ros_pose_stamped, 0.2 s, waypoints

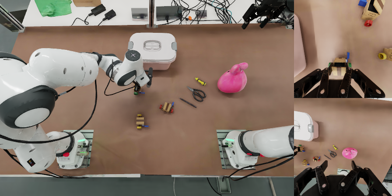R 511 -461 428, -13 2 -99, 10 -99 -3, 84. L 372 105 66, 0 -1 -100, -99 11 0, 44. Camera -8 36 932, 32 1 -95, -1 -100 -1
right_pose: {position: {x: 0.5108, y: -0.4613, z: 0.4278}, orientation: {x: -0.996, y: -0.052, z: 0.066, w: 0.011}}
right_gripper: {position: 0.0836}
left_pose: {position: {x: 0.3719, y: 0.1054, z: 0.0658}, orientation: {x: 0.666, y: -0.746, z: 0.002, w: 0.005}}
left_gripper: {position: 0.0436}

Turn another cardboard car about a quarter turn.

right_gripper: {position: 0.0835}
left_pose: {position: {x: 0.3811, y: 0.1000, z: 0.0516}, orientation: {x: 0.711, y: -0.703, z: 0.001, w: 0.000}}
left_gripper: {position: 0.0042}
